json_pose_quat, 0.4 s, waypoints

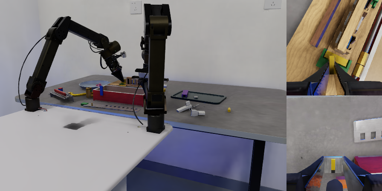R 219 -189 73, 0 0 -100, 6 100 0, 27. L 426 70 85, 21 -44 -87, -90 -43 0, 7. Camera -817 -631 371, 88 40 -26, 41 -91 -1
{"right": {"position": [0.219, -0.189, 0.073], "rotation": [0.002, 0.028, 1.000, 0.001], "gripper": 0.027}, "left": {"position": [0.426, 0.070, 0.085], "rotation": [0.135, 0.818, -0.517, 0.213], "gripper": 0.007}}

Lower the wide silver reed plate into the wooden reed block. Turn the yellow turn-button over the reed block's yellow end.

{"right": {"position": [0.221, -0.193, 0.092], "rotation": [0.001, 0.133, 0.991, 0.000], "gripper": 0.000}, "left": {"position": [0.425, 0.066, 0.085], "rotation": [0.172, 0.721, -0.642, 0.194], "gripper": 0.000}}
